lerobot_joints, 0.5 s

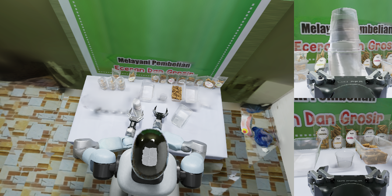R joints -28 69 -52 75 51 21 68, 584 -92 63, 96 -15 -25, -15 -99 0, 92. L joints 34 -50 55 -89 -32 -35 -59, 512 117 134, 99 -15 0, -15 -99 -1, 94. Camera -90 11 1477, 47 2 -88, 8 -100 2
{"right_j1.pos": -27.9, "right_j2.pos": 69.4, "right_j3.pos": -52.5, "right_j4.pos": 75.0, "right_j5.pos": 51.0, "right_j6.pos": 21.1, "right_j7.pos": 67.7, "right_grip.pos": 89, "left_j1.pos": 33.6, "left_j2.pos": -50.4, "left_j3.pos": 55.5, "left_j4.pos": -89.2, "left_j5.pos": -31.6, "left_j6.pos": -34.8, "left_j7.pos": -59.0, "left_grip.pos": 90}

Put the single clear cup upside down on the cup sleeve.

{"right_j1.pos": -27.9, "right_j2.pos": 69.4, "right_j3.pos": -52.5, "right_j4.pos": 75.0, "right_j5.pos": 51.0, "right_j6.pos": 21.1, "right_j7.pos": 67.7, "right_grip.pos": 89, "left_j1.pos": 37.6, "left_j2.pos": -48.5, "left_j3.pos": 51.9, "left_j4.pos": -93.5, "left_j5.pos": -28.7, "left_j6.pos": -32.4, "left_j7.pos": -59.2, "left_grip.pos": 100}
